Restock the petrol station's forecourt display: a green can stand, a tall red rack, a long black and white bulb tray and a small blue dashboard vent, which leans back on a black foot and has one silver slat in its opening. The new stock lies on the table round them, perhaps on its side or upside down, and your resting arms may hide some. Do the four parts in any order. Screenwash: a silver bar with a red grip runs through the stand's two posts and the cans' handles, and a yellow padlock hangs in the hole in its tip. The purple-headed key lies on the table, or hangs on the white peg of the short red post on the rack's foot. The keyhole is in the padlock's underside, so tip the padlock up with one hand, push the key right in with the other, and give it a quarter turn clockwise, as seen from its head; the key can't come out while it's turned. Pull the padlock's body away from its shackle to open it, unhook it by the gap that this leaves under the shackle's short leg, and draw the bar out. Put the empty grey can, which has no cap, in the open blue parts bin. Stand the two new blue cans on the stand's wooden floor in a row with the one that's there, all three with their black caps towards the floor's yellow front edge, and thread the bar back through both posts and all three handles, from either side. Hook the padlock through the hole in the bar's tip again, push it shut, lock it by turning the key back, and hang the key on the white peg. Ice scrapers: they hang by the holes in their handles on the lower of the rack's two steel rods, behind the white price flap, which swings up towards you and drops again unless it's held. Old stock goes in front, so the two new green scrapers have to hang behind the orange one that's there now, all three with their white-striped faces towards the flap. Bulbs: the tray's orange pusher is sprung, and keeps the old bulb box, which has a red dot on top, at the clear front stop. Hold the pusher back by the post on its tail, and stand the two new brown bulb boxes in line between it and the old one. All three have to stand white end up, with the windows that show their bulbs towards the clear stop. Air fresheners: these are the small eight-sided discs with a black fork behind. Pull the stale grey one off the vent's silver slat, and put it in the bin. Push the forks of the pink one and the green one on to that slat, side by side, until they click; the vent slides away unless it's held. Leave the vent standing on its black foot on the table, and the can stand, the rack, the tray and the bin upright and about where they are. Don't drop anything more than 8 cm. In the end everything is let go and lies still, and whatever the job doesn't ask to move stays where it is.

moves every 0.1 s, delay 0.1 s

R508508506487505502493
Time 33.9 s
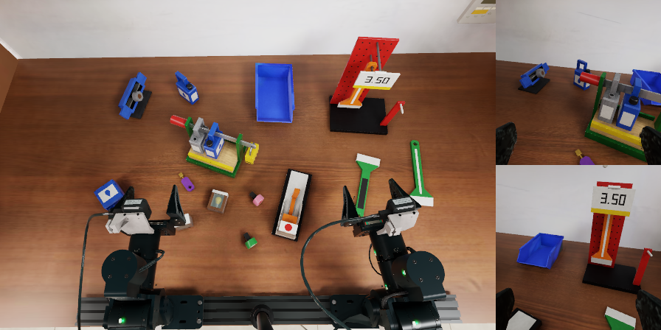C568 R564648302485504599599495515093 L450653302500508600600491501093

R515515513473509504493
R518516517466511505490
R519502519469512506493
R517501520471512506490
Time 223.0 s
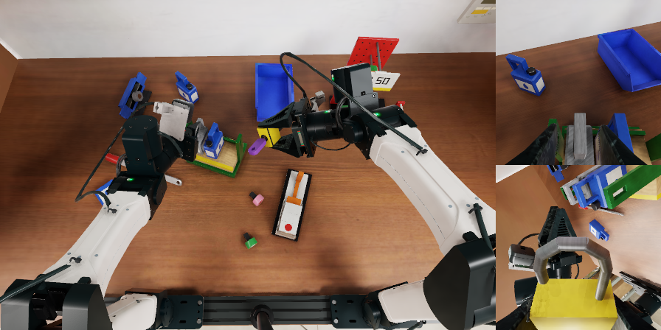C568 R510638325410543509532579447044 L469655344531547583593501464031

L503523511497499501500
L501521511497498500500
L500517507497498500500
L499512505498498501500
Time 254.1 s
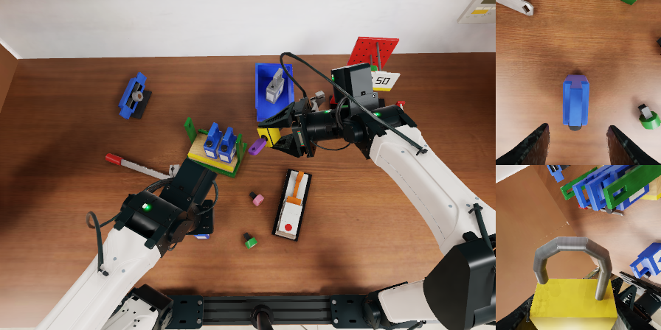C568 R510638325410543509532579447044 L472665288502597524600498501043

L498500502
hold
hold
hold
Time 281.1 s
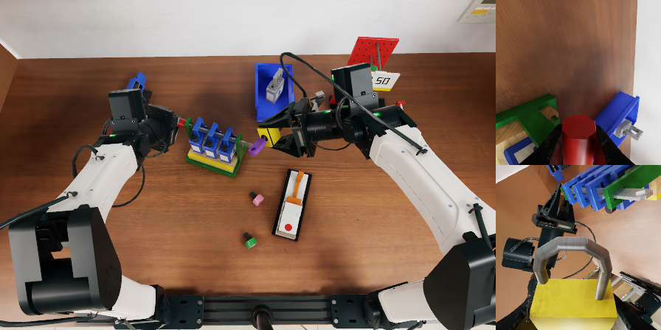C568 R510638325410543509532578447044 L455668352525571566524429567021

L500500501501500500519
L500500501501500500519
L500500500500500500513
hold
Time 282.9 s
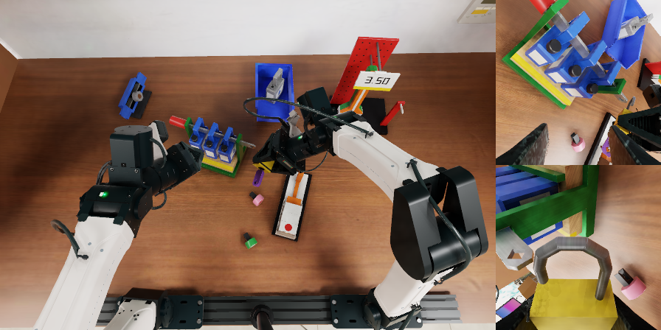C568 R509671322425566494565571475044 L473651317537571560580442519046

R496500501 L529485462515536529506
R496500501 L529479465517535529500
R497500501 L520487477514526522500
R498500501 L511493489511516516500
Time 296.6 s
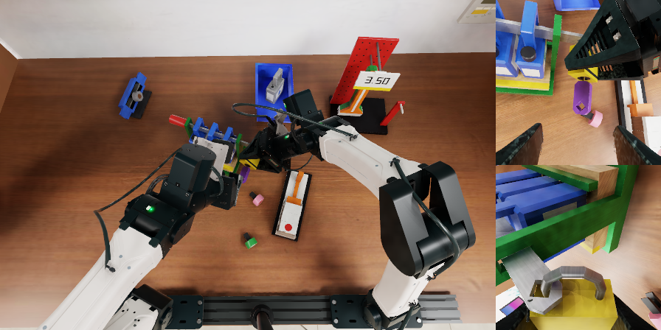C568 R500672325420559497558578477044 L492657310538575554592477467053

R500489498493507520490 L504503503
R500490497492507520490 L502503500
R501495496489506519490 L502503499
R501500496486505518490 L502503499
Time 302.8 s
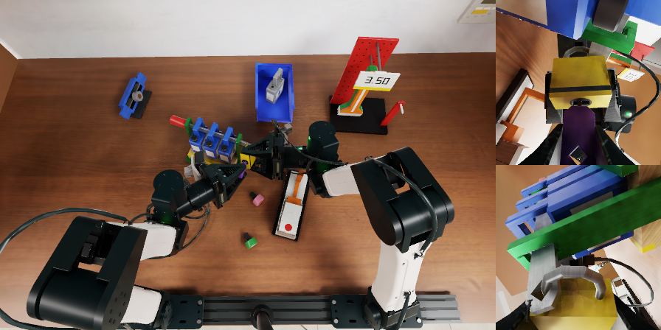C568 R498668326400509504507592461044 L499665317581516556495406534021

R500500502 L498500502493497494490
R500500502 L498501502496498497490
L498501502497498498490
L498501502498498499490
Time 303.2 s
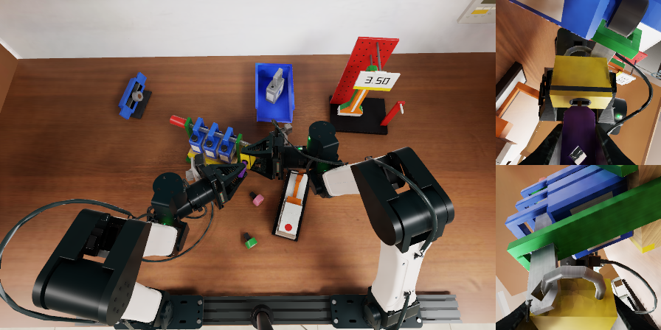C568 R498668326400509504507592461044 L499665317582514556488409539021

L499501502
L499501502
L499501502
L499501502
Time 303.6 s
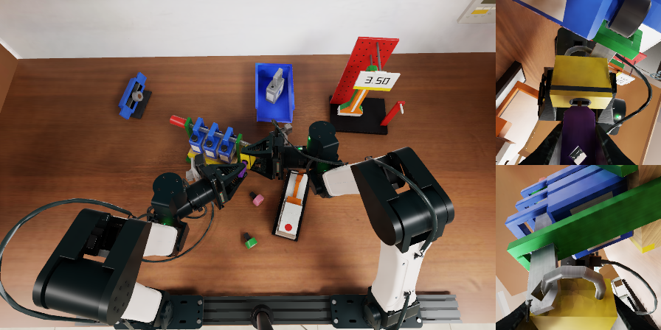C568 R498668326400509504507592461044 L499665317581514556487409540021

L499501502
L499501502
L499501502
L499501501
L499501501
L499501501
hold
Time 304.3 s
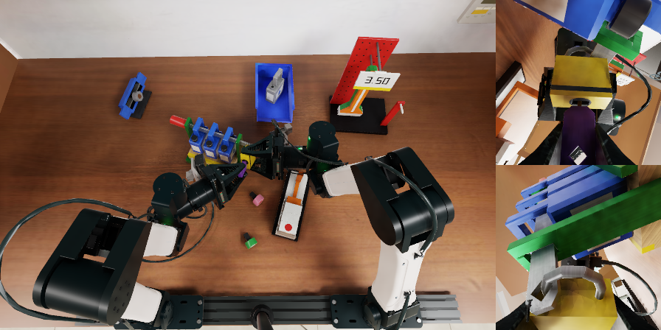C568 R498668326401509504507592461044 L499665317581514557487410541021

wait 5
L499500500501503500490
L498500500502506500490
L498500499503509501490
L499499499503511501490
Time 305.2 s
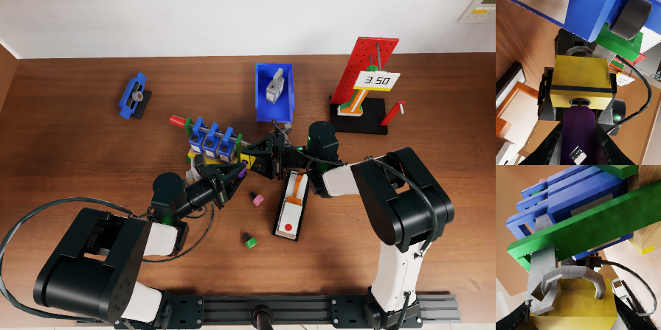C568 R498669326401509505507592462044 L499665318582514556487409540021

L499498496504511501490
L498497494504510501490
L497495489504508501490
L496494486503507500490
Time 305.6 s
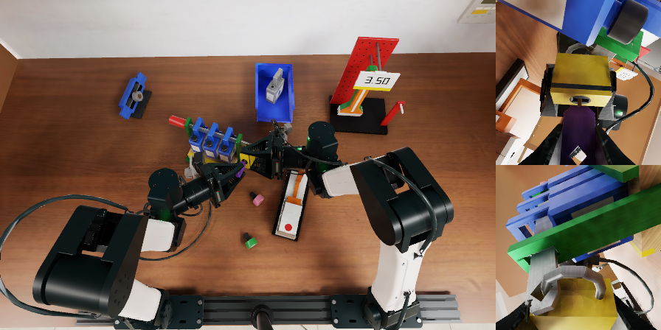C568 R498669326401509506507592462044 L498665317585513551490409540021

L495492482502506500490
L494492480503505500490
L496493483503505500490
L499495488503505500490
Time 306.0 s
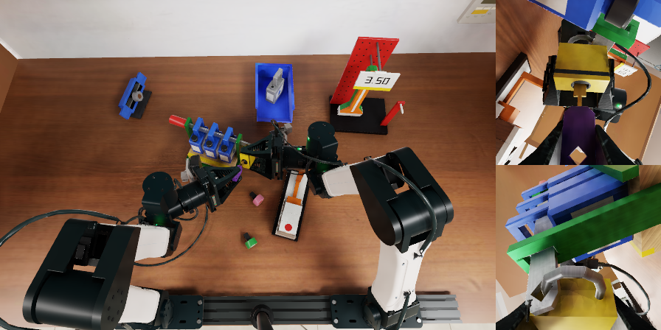C568 R498669326401509506507592462044 L496664314585514552490409541021

L503493490504507500490
L504493490504507500490
L504493490504507500490
L505493490504508500490
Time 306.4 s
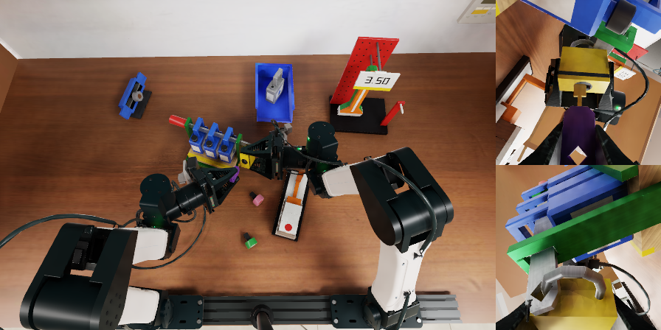C568 R498669326401509506507592461044 L494664314584514553490409541021

L505495490503508500490
L505496491503507500490
L504496494502505499490
L503498496501503499490
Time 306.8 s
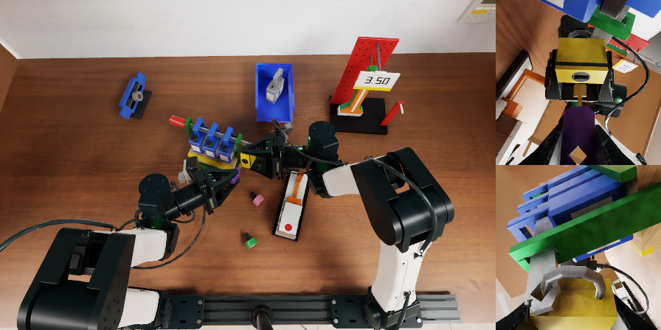C568 R498669326401509506506592461044 L495663313586513550492408539021

L502499498
hold
hold
hold
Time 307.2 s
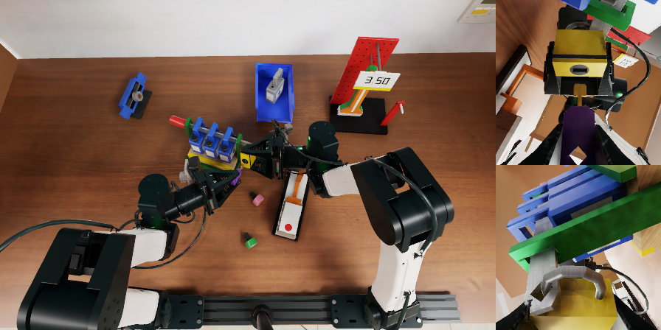C568 R498669326401509506506592461044 L496663312587512548492408538021

hold
hold
hold
R498490501513497499490 L493500485501502507490
R497481502525495497490 L486498470504505515490
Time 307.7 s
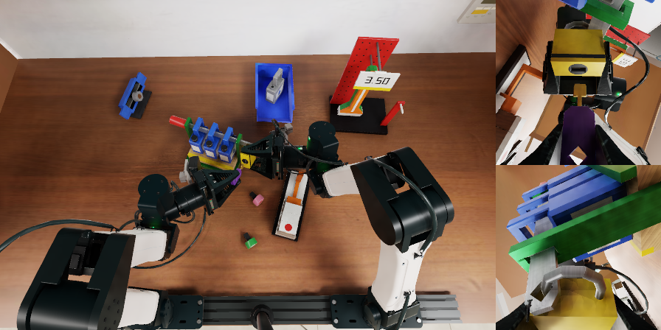C568 R498669326401510505507592461044 L496664311587514547493409540021

R497482501532494496490 L484491477520509526490
R497484499538493496490 L488487494536514535490
R497487502540494495490 L494495502542520540490
R497487505542495495490 L496498504545523543490
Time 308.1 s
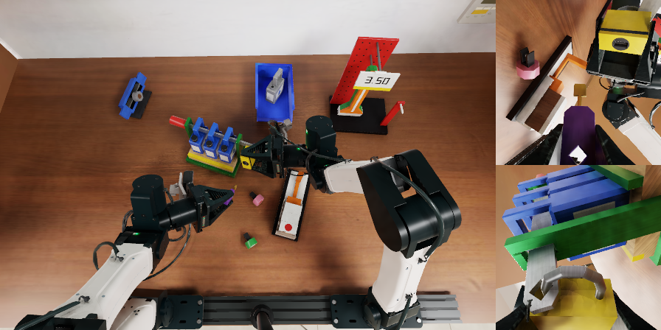C568 R498670326401516502515596478044 L491668301585536539518411542021

R496487506543495495490 L495503503543523544490
R496488506543495495490 L493507503541522545490
R495488506543495494490 L490511503538521545490
R494488506542495494490 L487516502535520546490
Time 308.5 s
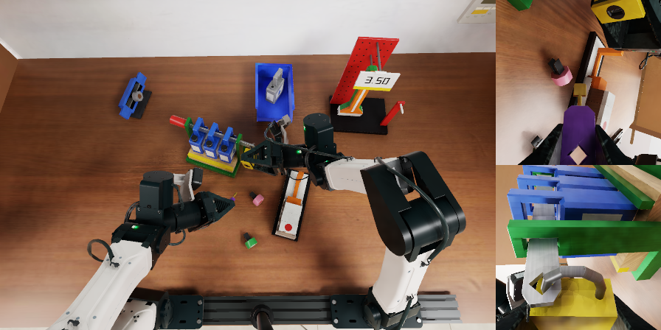C568 R499672326402522502522597509044 L491673296575558534560420505021

R493488506542495494490 L485519500533519546490
R492488506541494494490 L482521499531518547490
R492490504539494493490 L481523498529515547490
R493492502538494493490 L479524499529513547490
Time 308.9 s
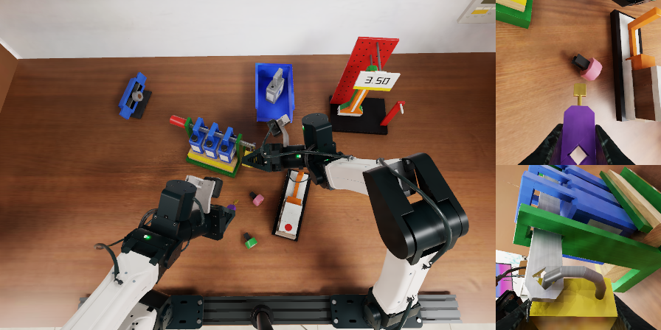C568 R499675326404528505527588539044 L490679293555574539583456467021

R494491503539495494490 L479531502522509538490
R495492503539496494490 L479536505516505529490
R496494503538497493514 L480532503508500519490
R497496501536497492500 L483524500503499511490
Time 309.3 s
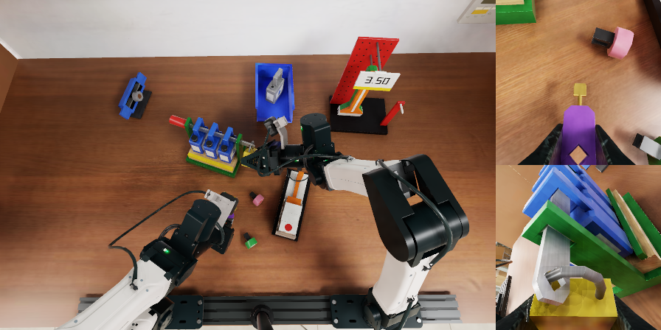C568 R499675329406531511530568567045 L487690292535580549587492451021

R497495501535497492506 L490508503503499505490
R498497502534497492500 L494502503502500504490
R498501502532498491506 L495501503502499503490
R499505502531498491507 L495500503502499503490
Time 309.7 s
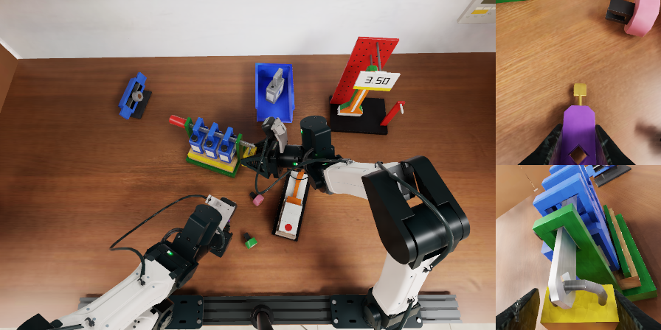C568 R499676331407532520532542585055 L486694291531581550587497451021

R499509502530499490510 L495500503501499503490
R500513503529499490507 L495500503501499503490
R509503503525501491505 L496500502
R518493502521502492500 L497500502
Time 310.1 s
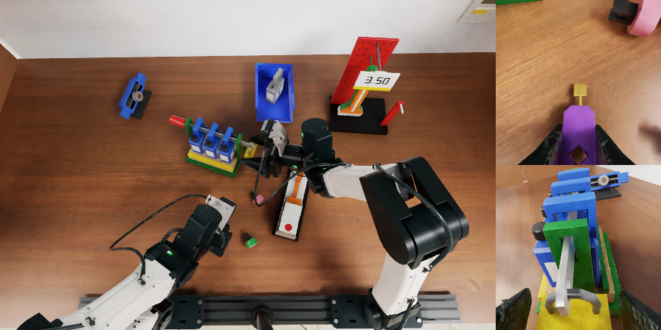C568 R500675334409530529533511594067 L485694292530581551587498451021

R524487494513500494500 L498500501
R529478489509499496500
R528471492509493485500
R524469495511487473500
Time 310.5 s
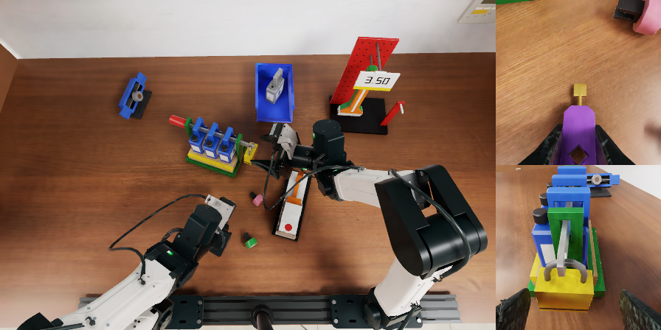C568 R508674332412537531534503594068 L484694292529581551587500451021

R511467503519478467500
R502469510525472464500
R503481508524471461494
R505488507522470459494
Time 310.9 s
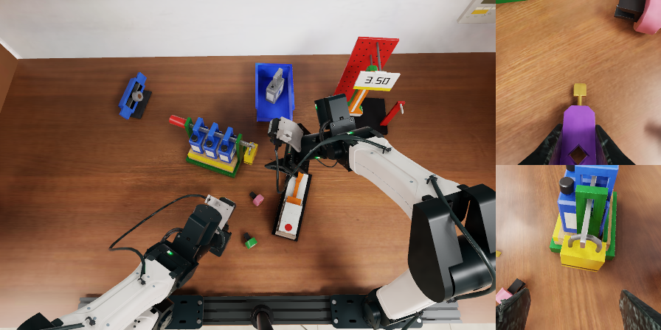C568 R514668329426566513516499599067 L484694292529581551587500451021

R508495508519471457494 L501498501
R512498510517472456500 L501498501
R514497510515473455500 L501498502
R515496510514474455500 L501498501
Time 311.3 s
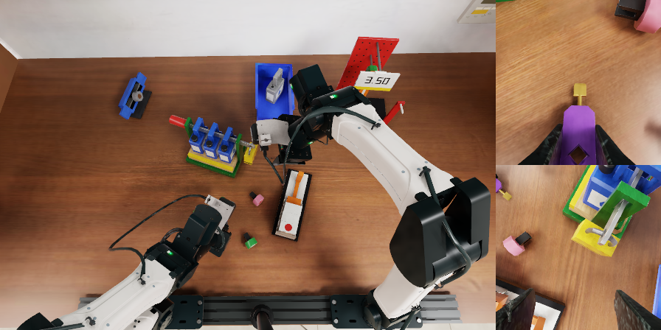C568 R516664328457590503483489598060 L484694292528581551587500451021

R516495510513474454495 L502498501
R518494510512475454495 L502498501
R518500511509482464500 L502498501
R518506511506490475500 L502498501
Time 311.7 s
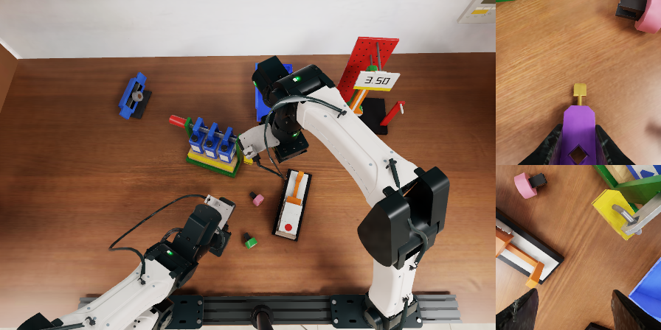C568 R519661328498600504455495589055 L484694292528581551587500452022

R514505509504495484500 L502498501
R509502505503496490500 L502498501
R503500504503497494500 L501498501
R501499502502497496500
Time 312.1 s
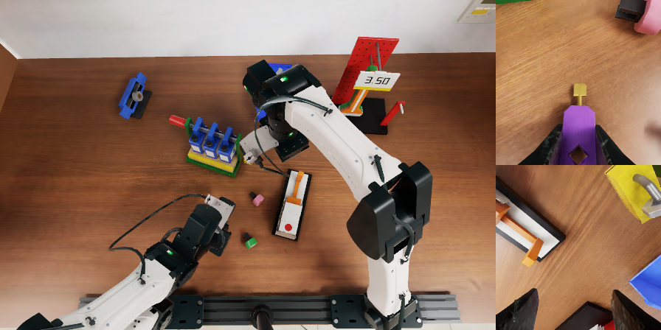C568 R523663330512599507451499587055 L484694292528581551587500452022

R500499501501497497500
R499500501501497497500
R498500500501497498500
R498501499
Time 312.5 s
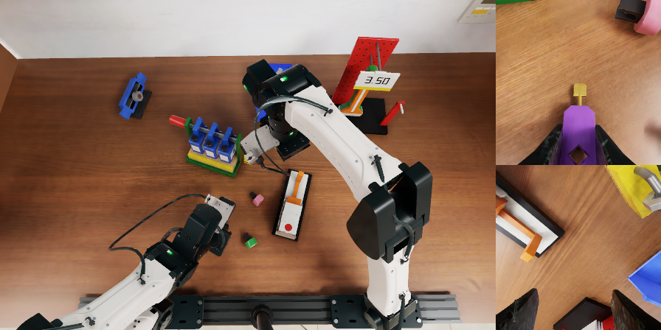C568 R524663331513599509450499587055 L484694292528581551587500452022

R498501499
hold
hold
hold
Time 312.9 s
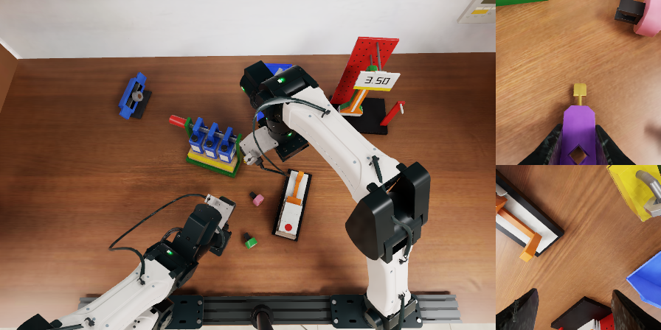C568 R523663330514599509449499586055 L484694292528581551587500452022

hold
hold
L500501500500500500537
L500500500500500500537
L500501500500500500522
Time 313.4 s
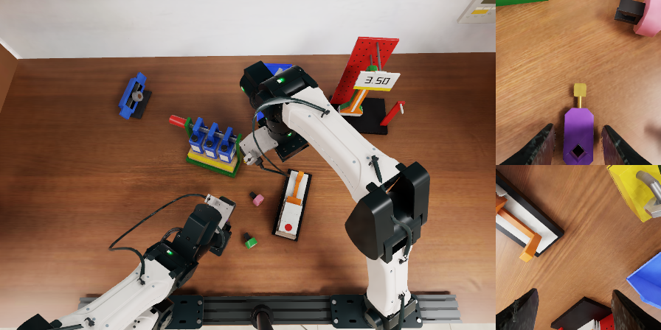C568 R523663330515598509449499586055 L484694292528581551587500452046

hold
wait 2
L499479498501500499500
L498457495502499498500
R484503482501494501500 L484448511506497492500
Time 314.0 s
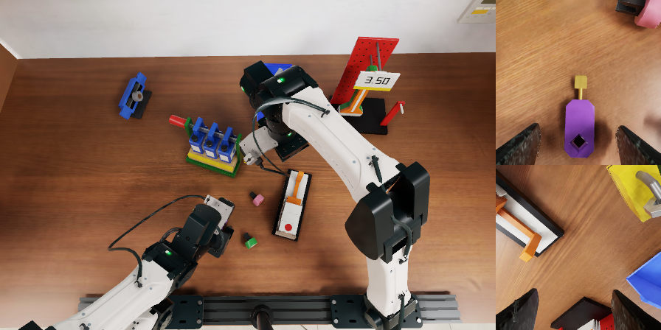C568 R523663330515598509449499586055 L483692290527583549587500451057

R467506465503488502500 L470454527507496488500
R455511449502484501500 L452477538504497489500
R454508445502483502500 L450489544503502488500
R457513449501485501500 L451495547504505487500
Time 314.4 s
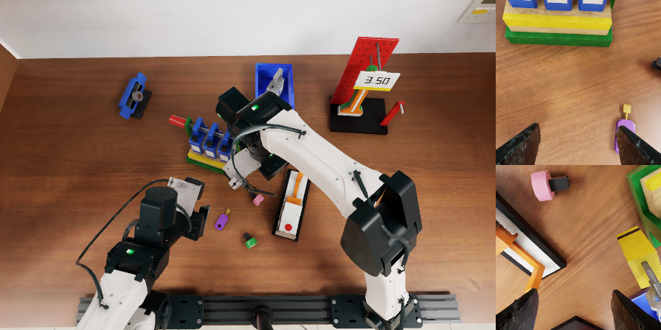C568 R511668319513598511435500576055 L467678301526576560594494466057

R460521451500486500500 L454494547505507486500
R459525450499486499500 L454492547507507485500
R459527450499485498500 L453489550508505485500
R466533457498487497500 L453490548507503484496
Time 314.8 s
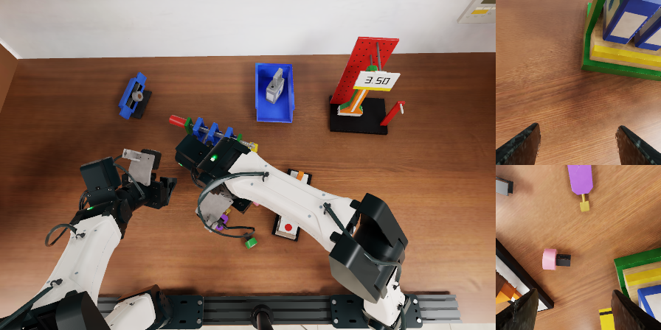C568 R494673302509598515420498560055 L446678318532572561594481472057

R474540464498489497500 L453490547506501483500
R488532481499494498500 L451491547505499481500
R498523493499498498500 L450491547504497480500
R504514500 L449491548504497481500
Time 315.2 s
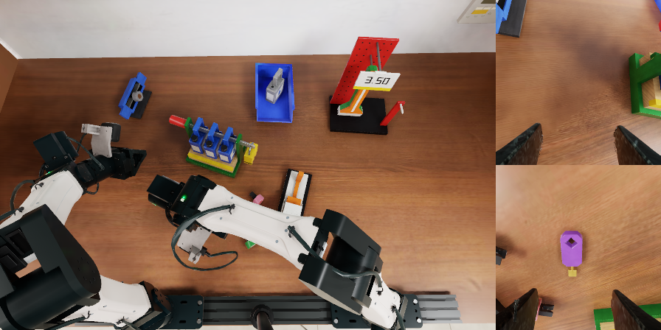C568 R483681292507598516413499548055 L425676336539564566592468476054

R506511501 L448490549504496481500
R506509501 L457495548504496482500
R506509501 L466500547504496483500
R506508501 L494512532500499487500
